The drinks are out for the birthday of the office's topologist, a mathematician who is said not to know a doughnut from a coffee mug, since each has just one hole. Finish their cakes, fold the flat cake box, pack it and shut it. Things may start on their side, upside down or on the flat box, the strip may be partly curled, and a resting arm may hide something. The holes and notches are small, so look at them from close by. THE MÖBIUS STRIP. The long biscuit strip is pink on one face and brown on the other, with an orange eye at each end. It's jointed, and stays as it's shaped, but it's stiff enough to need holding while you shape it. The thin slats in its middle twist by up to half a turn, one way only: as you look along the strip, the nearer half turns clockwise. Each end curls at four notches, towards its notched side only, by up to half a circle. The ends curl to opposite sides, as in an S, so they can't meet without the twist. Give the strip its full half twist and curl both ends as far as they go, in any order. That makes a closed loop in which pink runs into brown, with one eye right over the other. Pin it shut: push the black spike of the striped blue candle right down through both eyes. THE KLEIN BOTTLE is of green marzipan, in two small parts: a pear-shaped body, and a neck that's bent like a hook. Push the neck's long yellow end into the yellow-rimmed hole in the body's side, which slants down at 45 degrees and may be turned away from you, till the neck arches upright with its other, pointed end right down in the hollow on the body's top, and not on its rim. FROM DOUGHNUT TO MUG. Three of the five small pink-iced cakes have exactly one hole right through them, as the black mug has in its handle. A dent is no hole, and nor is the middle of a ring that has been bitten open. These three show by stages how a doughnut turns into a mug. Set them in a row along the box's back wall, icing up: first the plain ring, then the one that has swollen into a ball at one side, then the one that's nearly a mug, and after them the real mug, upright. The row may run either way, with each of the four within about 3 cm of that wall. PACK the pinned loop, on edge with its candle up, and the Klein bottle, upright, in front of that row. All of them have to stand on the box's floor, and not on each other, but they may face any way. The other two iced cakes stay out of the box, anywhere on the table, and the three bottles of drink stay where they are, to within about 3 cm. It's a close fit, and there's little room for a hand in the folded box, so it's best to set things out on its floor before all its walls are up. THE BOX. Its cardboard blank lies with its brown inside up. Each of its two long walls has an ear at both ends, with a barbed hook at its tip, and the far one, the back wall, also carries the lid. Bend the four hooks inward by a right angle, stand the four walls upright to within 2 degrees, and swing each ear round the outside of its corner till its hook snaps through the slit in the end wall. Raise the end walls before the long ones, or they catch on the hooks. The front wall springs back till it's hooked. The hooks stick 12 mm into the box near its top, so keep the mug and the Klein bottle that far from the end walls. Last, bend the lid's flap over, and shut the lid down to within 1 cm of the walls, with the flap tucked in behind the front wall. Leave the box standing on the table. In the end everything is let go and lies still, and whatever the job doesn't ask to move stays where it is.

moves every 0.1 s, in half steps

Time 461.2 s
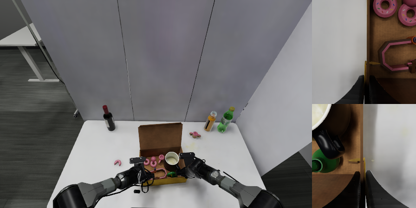C545 R540719328496597524599501511005 L477720324497596527600500509005

hold
R502500502500500500530
R500500502500500500530
R500498502500500500521
